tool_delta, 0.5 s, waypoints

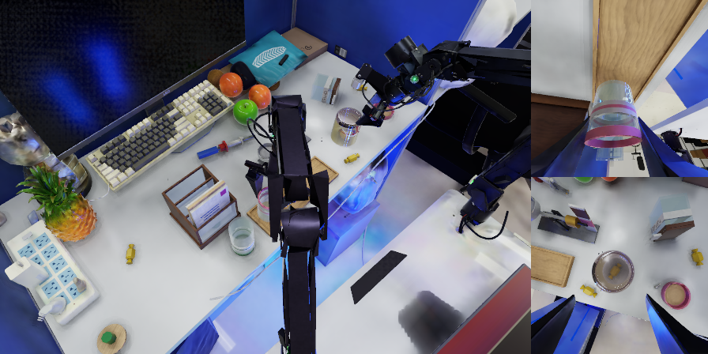R 272 640 654, -44 87 25, 51 1 86, 88. L 12 697 405, -18 94 -29, 86 1 -51, 63. Camera 766, 0 83 56, 100 0 0

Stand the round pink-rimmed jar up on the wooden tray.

R500500500 L500502503498500500459
